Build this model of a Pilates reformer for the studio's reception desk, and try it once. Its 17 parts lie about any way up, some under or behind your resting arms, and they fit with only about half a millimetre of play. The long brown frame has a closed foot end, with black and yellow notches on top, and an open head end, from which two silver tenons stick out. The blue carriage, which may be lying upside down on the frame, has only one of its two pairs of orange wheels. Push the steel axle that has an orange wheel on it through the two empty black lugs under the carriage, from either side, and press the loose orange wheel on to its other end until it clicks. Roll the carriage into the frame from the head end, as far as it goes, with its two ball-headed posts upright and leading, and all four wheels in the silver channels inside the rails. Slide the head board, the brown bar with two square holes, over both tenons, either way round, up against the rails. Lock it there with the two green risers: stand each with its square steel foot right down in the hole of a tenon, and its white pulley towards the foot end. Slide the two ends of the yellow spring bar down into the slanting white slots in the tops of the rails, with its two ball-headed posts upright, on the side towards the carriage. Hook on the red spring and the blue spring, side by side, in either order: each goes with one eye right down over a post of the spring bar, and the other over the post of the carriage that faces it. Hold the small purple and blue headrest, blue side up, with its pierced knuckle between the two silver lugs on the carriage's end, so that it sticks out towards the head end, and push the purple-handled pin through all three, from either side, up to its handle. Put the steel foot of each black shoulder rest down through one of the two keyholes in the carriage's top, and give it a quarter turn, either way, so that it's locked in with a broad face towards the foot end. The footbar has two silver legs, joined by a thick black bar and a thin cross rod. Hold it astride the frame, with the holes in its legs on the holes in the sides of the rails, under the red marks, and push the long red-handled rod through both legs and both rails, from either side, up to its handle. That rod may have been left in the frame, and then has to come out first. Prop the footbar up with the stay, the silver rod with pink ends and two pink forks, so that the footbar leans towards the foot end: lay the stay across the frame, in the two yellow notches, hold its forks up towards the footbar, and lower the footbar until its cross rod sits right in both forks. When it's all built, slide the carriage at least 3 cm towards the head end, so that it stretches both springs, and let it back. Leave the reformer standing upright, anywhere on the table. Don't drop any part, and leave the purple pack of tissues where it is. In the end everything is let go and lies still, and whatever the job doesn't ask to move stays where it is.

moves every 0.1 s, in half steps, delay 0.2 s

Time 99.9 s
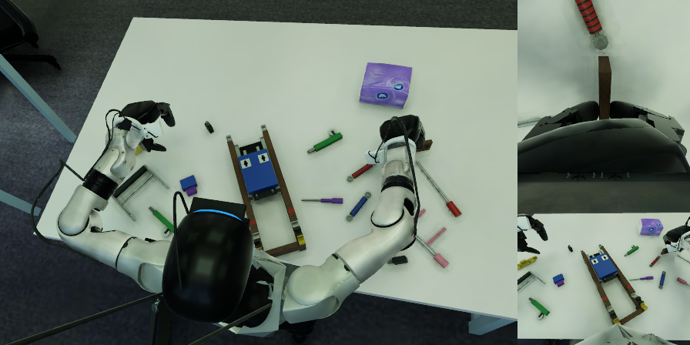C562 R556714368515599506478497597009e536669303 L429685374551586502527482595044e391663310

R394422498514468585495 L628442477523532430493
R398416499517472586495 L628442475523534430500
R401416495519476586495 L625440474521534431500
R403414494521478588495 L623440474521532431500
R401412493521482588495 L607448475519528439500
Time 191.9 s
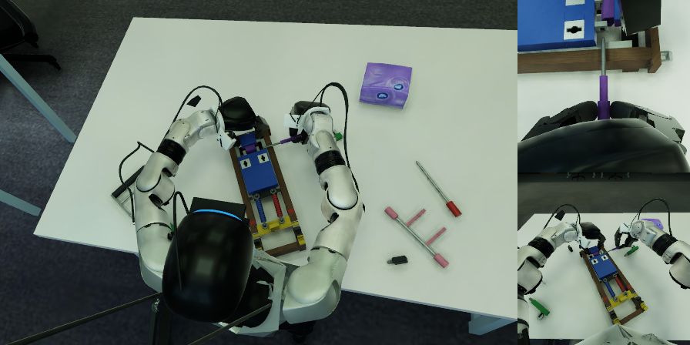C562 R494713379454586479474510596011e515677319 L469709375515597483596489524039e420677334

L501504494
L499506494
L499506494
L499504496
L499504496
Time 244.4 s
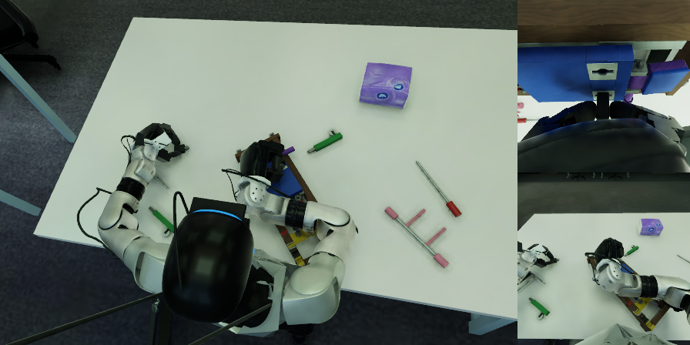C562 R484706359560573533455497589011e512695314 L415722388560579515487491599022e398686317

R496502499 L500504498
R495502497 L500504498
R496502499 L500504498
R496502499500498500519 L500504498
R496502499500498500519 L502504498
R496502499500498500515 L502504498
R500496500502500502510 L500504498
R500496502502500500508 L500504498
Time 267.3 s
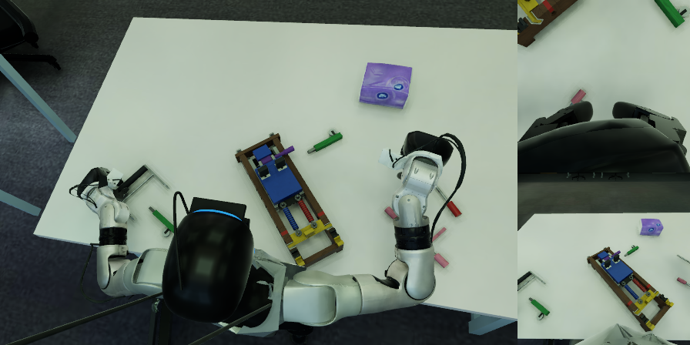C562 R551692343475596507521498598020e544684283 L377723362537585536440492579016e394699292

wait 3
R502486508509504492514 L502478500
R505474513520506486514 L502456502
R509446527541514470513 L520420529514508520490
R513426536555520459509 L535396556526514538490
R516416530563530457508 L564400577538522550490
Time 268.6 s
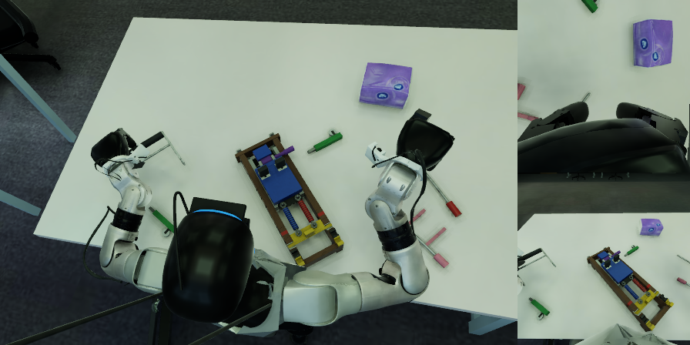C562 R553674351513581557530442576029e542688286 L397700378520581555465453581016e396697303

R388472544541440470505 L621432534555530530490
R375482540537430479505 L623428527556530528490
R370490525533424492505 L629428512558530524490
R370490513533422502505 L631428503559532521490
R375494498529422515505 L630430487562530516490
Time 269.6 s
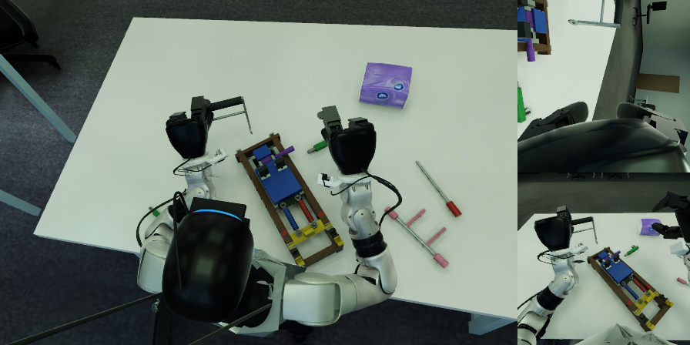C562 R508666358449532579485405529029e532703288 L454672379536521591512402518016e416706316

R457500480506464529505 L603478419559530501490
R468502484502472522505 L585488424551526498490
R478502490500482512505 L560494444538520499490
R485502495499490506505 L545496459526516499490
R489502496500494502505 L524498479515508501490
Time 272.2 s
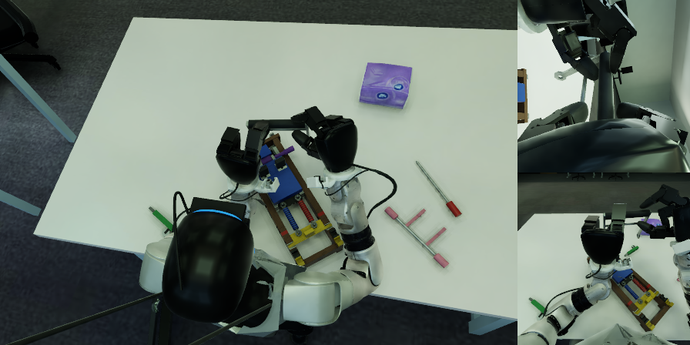C562 R496660355421513559502403525029e527706292 L485658353559476577510407464016e432708317

R498496500500500500468
R498496500502500500479
R498498500500500498488
R498498500502500500488
R498498500502500500488
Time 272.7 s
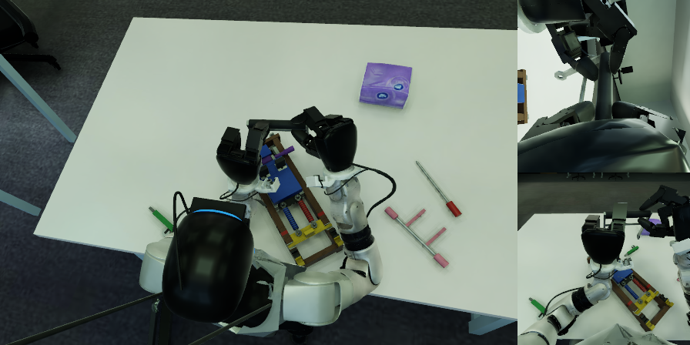C562 R496660355421514559502403525016e527705293 L485658353559476577510407464016e433708318

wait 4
L500500500500502500521
L502500500500502500521
L500500500500502500517
L498500500500498500511
L498500500500498500508
L498500500500498500507
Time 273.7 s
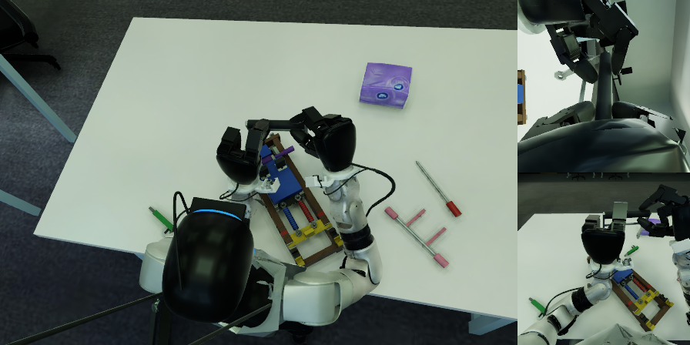C562 R495660355420513559502403524016e527705293 L486658353559476577509407463025e433708317

L500500500500500500506
L500500500500500500505
L500500500500500500505
L500500500500500500505
L500500500500500500505
L500500500500500500505
L500500500500500500505
L489504486500500500505
L480508471500500500505
L476508460502500500505
L478506461
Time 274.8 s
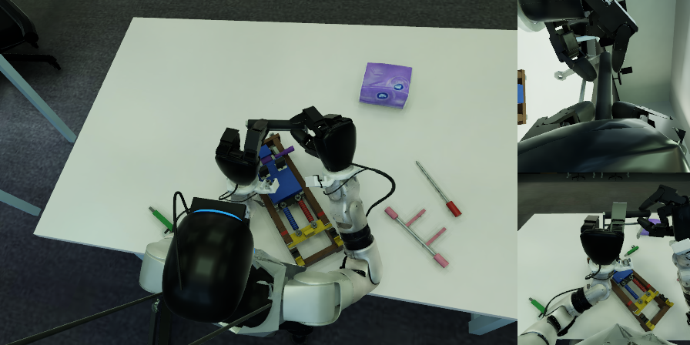C562 R495660355420513559502403524016e527705293 L484659351559476577510407464027e431709316

L482504469
L485504474
L490504480
L493504485
L493504487
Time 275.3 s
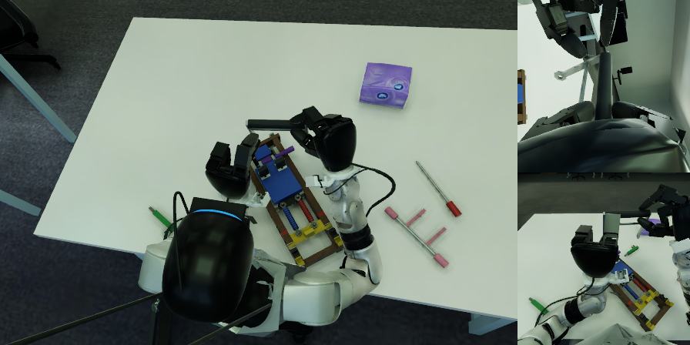C562 R495660355420513559502403524016e527705293 L480660345559475577509408463028e427711313

L491504485
L491506485
L493504487e486498501
L497504493e491496504
L499504496
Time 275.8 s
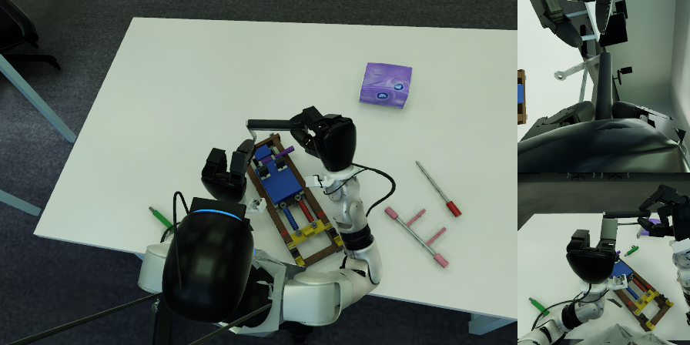C562 R495660355420513559502403524016e527705293 L478660342559475577509408463028e425712311

hold
hold
hold
R496506501491492498490 L498498502494506513507
R492514502483484497490 L496494503492512524507
R484526503467466496490 L497484507486524543507
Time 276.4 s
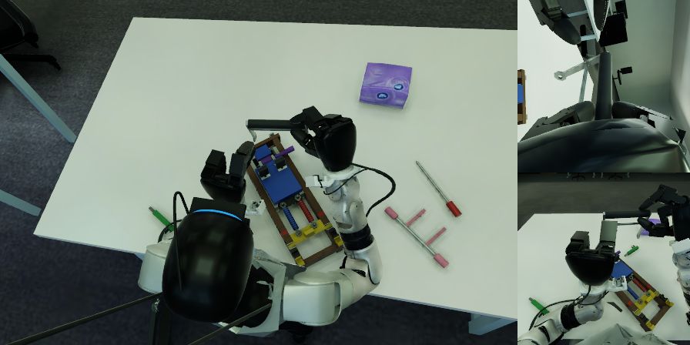C562 R495660355420515559501403526016e527705293 L478660342560477577511407464028e421709313

R480536502456456496490 L498478509480534555506
R476542503451448497490 L496482511471542563505
R476544503449448498490 L496490509465544560505
R474544503446446496490 L496496509458548555505
R476544503446446496490 L496498509452548548505
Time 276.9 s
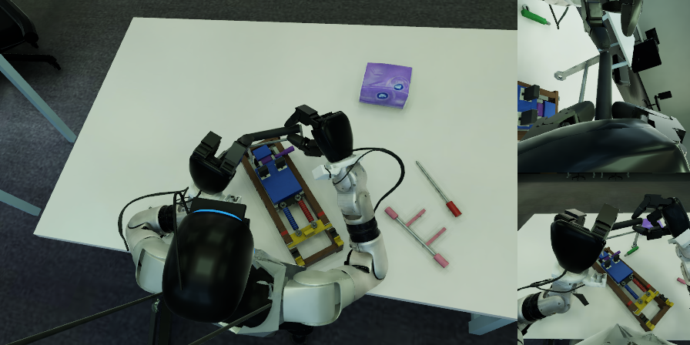C562 R491668356408531526486416552016e529701296 L476659343577516562543415469030e405694318

R476546503446446496490 L494500511446552537505
R476546503446448496490 L491502516440552528505
R478540502453454499490 L485512519437554510505
R482534501459460500490 L484518521436554496500
R490522500473472499490 L482532524442552475500
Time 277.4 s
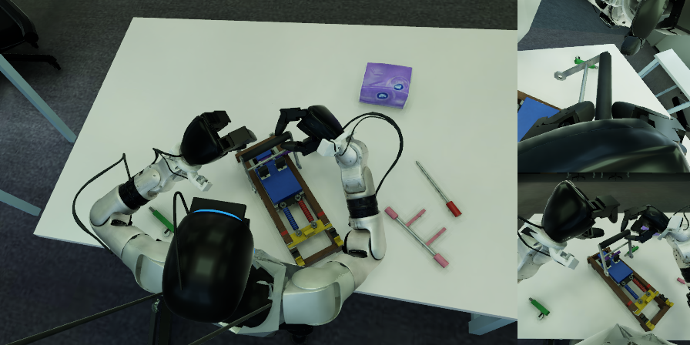C562 R486677357409537481461439569016e528696303 L475662344581555521559422480030e397679319

R491514498482480499490 L482538522451550458500
R495504497492488502490 L482544522470540449500
R495496497496492503490 L481544520484532448500
R497490496 L481534518494518460500
R497488496 L482526512499510472500
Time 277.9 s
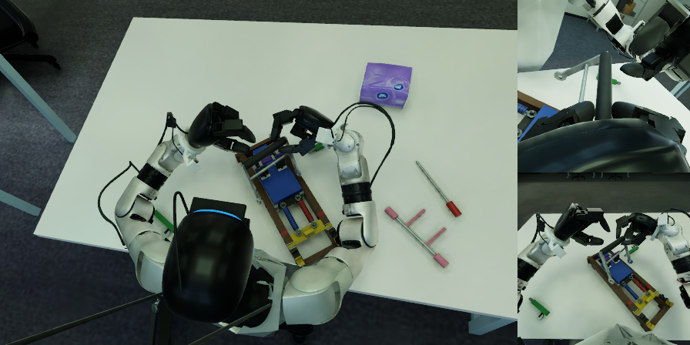C562 R484683358414532460449453572016e525693308 L472671348589532467531405493031e407687325

R497488496 L483504509503502483500
R498490498 L487492507502500489500
R498492498 L489486506503498493500
R500496498 L493482505503498493500
L493482505503498493500
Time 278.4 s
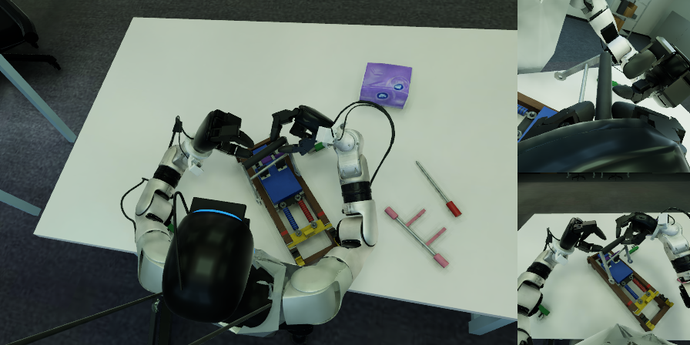C562 R484682357415532459448453571016e525693308 L470676349590523462522403494031e414692326

L493482505503498493500
L493486505
L494490503
L498494502
hold
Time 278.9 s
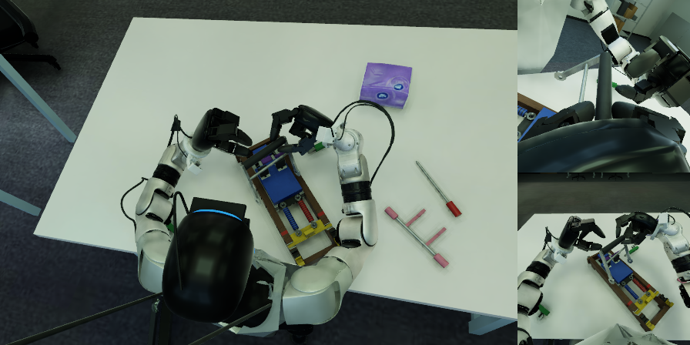C562 R484682357415531458448452571016e525692309 L469674350590521463519402492031e414692327

hold
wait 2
L507502497
L515504493
L524508489498500502500
L530512488
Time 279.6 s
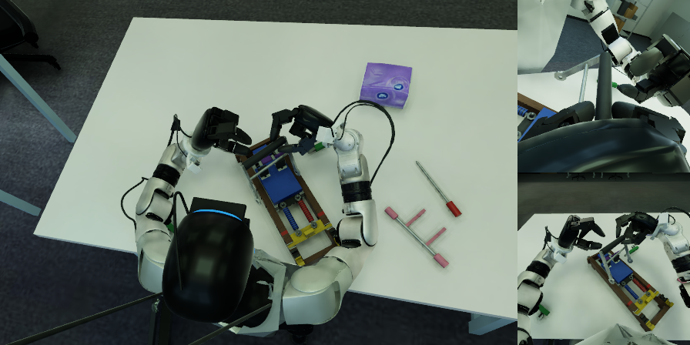C562 R484682357415532458448452571016e525692309 L470674349591519463518402492031e414692327

L528514488
L520514490
L517512493
L517510493
L519512492
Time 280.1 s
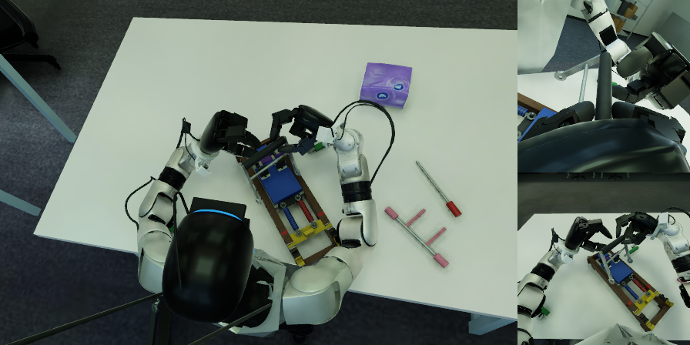C562 R484682357415532459448452571016e525692309 L474675348591520463519402493031e415694326

L517512491
L515512491
L515510493
L511510494
L506508497
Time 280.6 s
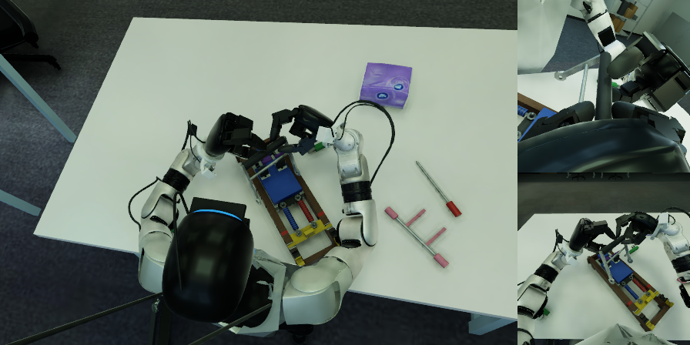C562 R484682357415532458448452571016e525692309 L477675346591520463519402493031e416695326

L503508495501500504468
L502508498498500502468
L502508498498500502479
L502504498500500500487
L502504498500500502487
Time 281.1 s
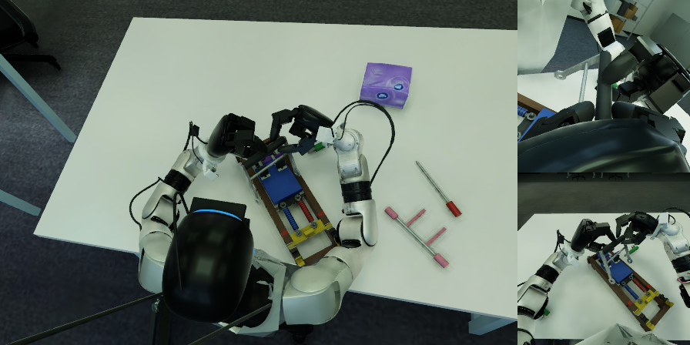C562 R484682357415531458448452571016e525692309 L478676346591521463519402493016e416695325

L502504498500500502487
L502504498
hold
hold
hold
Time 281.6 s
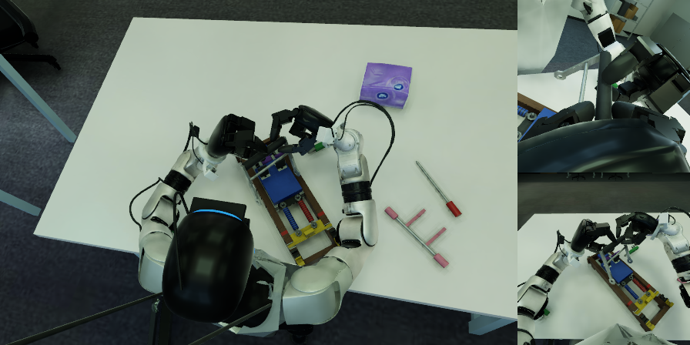C562 R484682357415532458448452571016e525692308 L478676346591520464519402493016e416696325

R500500502500502500522
R498500502500502500522
R498498502500502500518
R500500500500500500511
R500500498500498500508
R500500498502498500507
R500500498500498500506
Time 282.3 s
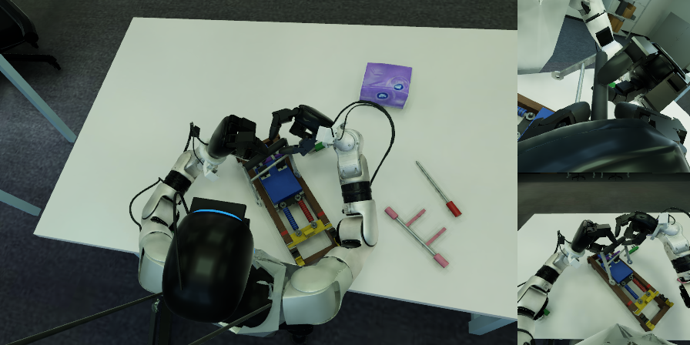C562 R484682357414531459449452571025e525692308 L478677346590522463521402493016e416696325

R500500500500500500505
R500500500500500500505
R500500500500500500505
R500500500500500500505
R500500500500500500505
R500500500500500500505
R502486487500500500505
R504474477500500500505
R507456460500500500505
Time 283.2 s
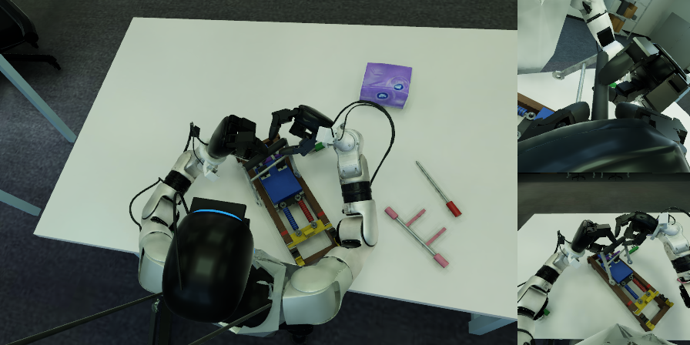C562 R484681357415532459448452571026e526692308 L478677346590522463520402493016e416696325

R505446452498498502505
R504454458498498502505
R502464469499498504505
R501482484499500504505
R502492491499500504505
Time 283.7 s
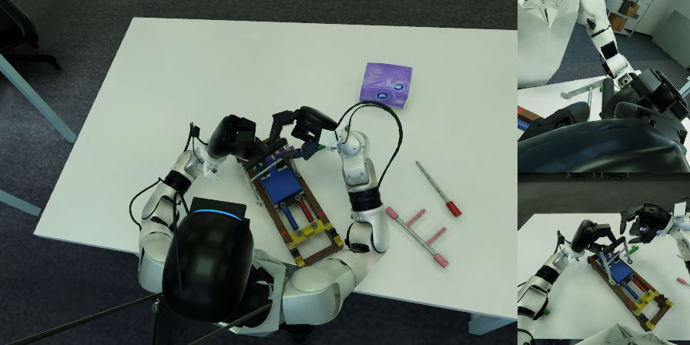C562 R485673349415533459447453571026e530691305 L478677346590521463520402493016e416696325

R502498498498502502505
R502498500500502502505
R502500500500500502505
R504500499500500502505
R504500499498500502505
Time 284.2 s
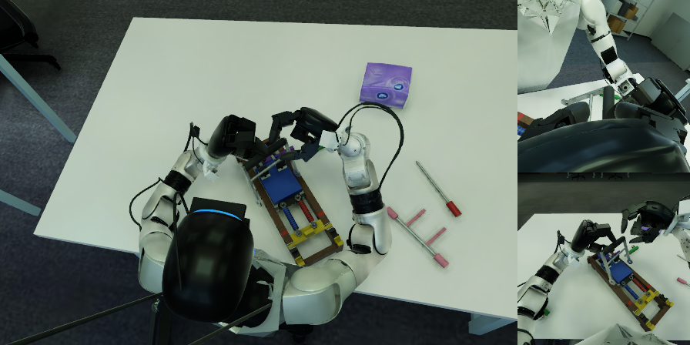C562 R485671348415532459448452571026e530691304 L478677346591521463520402493016e416696325

R502500500498500500505
R500500500500500500505
R500500500500500500505
R520508496495510495507
R537516493492520489507
R572532484484540479507
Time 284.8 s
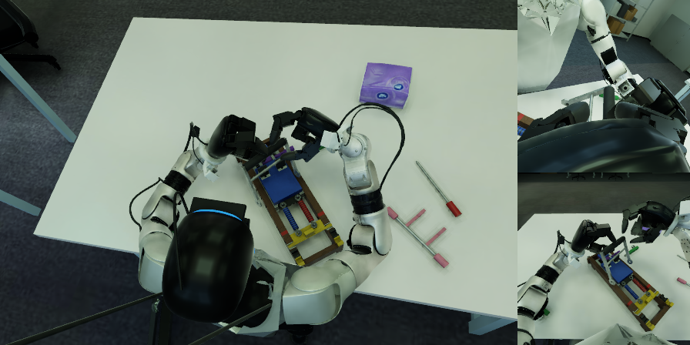C562 R486672348414532460449453572027e532691301 L478677346591521463520402493016e416696325

R593540478479552474506
R609544475476562468506
R610542477476562468505
R612542478477564468505
R619544481477566466505
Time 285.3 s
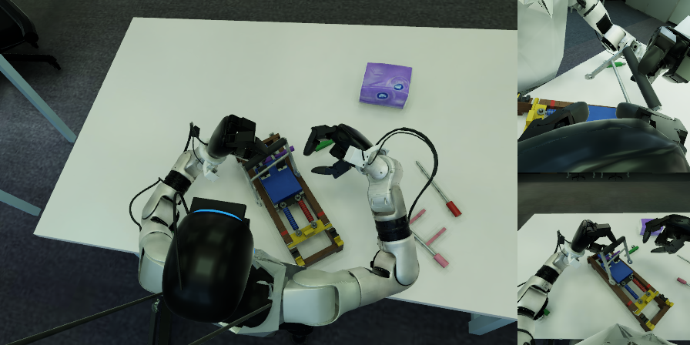C562 R507682343412544486473477594028e541689287 L478677346591521463520402493016e416696325

R621542481479566463505
R623540482479566463505
R627542482478568461505
R628544479476568462505
R630544479476570462505
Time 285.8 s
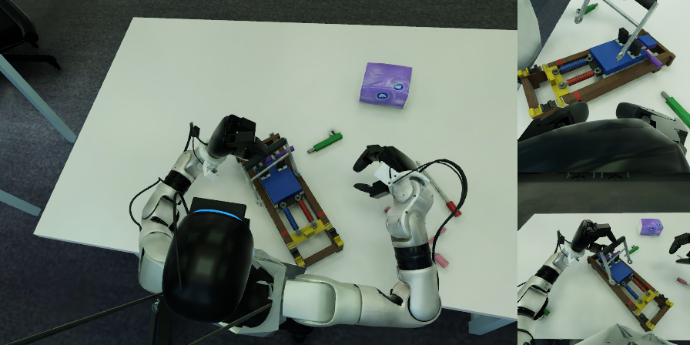C562 R529693339423563511512497599028e545684274 L478677346591521463520402493016e416696325

R632546479476570462505
R635552474474570460505e503476504
R637554471472570461505e503480516
R636556468470570461505
R636558466468572461505
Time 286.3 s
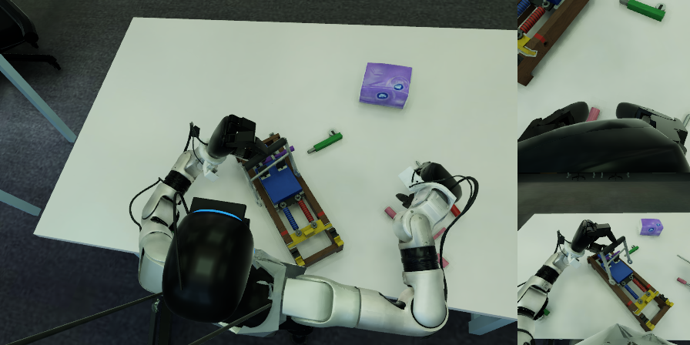C562 R558705335456585528561506579028e545680272 L478677346591521463520402493016e416696325

R623554462469564465505
R609548461471556467505
R583536466477540474505
R564522471482530479505
R541508480489516484505
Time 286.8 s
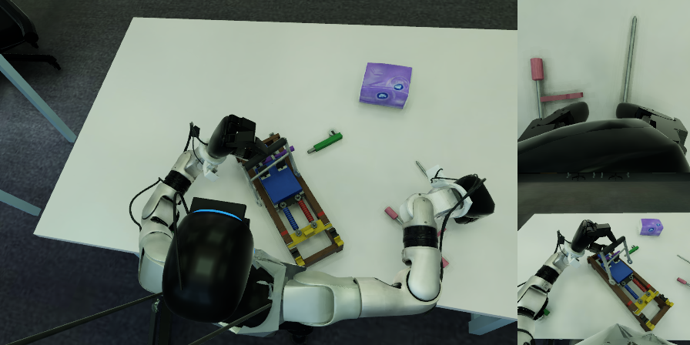C562 R578714331482595526587503549028e545681280 L478677346591521463520402493016e416696325

R524500485491508487505
R515496491496502491505
R513496491497502493505
R513494493497502493505
R511494494497502493505
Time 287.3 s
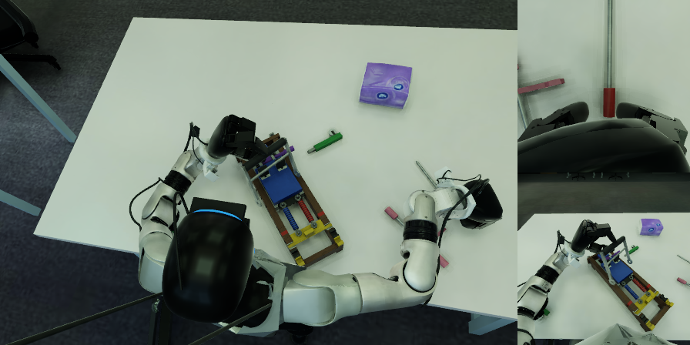C562 R583717329489597522591501541028e544682284 L478677346591521463520402493016e416696325

R509494494497502494505
R506496497499500496505
R502498500500500498505
R502498500500500498505
R502498500500500498505
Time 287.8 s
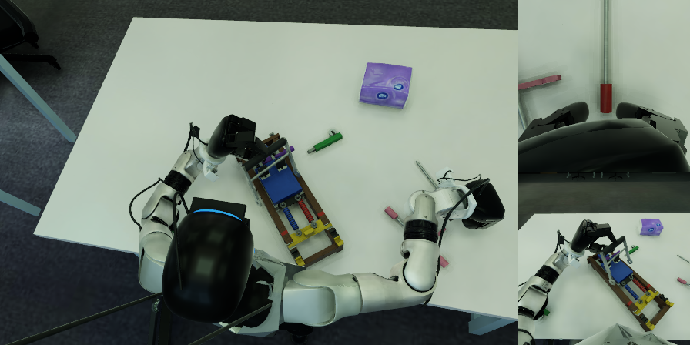C562 R584716328492598521591499541028e544682284 L478677346591521463520402493016e416696325

R500500500500500500505
R500500500500500500505
R500506500500500500505
R500514502500500500505
R498526502500500500505
R497532505500500502505
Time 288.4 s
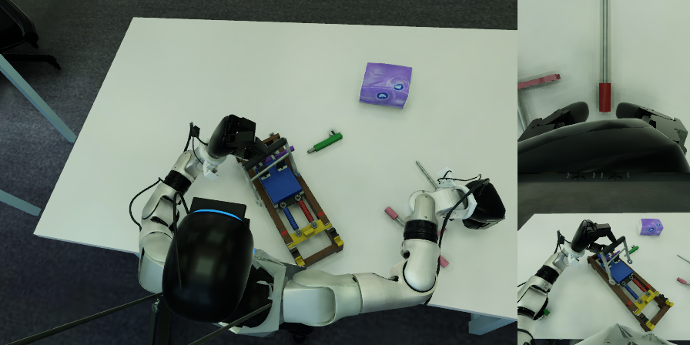C562 R585717328493598520591498541028e544682284 L478677346591521463520402493016e416696325

R499530504500500502505
R498522502500500502505
R498520500500500502490
R498518500500500502490
R496522503500500502493
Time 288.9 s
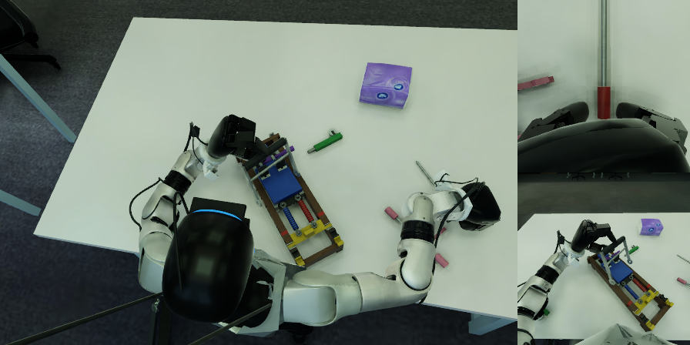C562 R585722329493598520591498541028e543685285 L478677346591521463520402493016e416696325

R496518503
R498516500
R498516500
R498514500
R498510500
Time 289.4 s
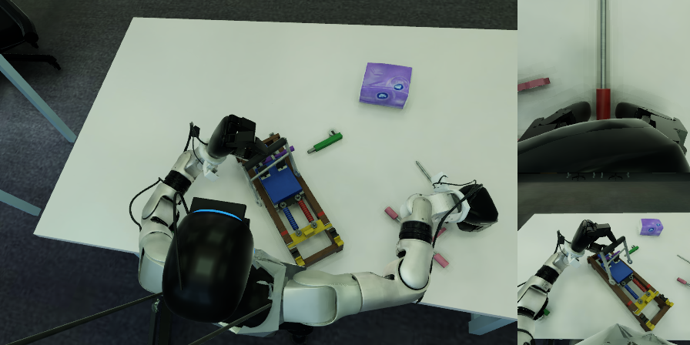C562 R585724329494598521591497541025e542686285 L478677346591521463520402493016e416696325

R498506498500500502478
R496506499500500502478
R496506501500500502486
R496504501500500502491
R496504501500500502491
